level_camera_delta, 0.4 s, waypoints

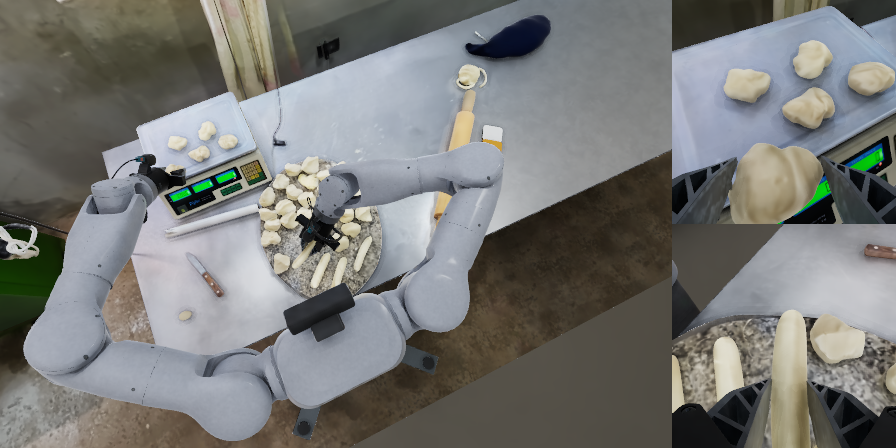R -91 948 185, -40 77 -50, -78 -1 62, 20. L -473 869 407, 4 74 67, 100 0 -5, 57. Camera 1044, -1 96 27, 100 1 0

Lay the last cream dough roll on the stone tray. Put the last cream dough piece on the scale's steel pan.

R482556477499492499489 L452539544500481501483
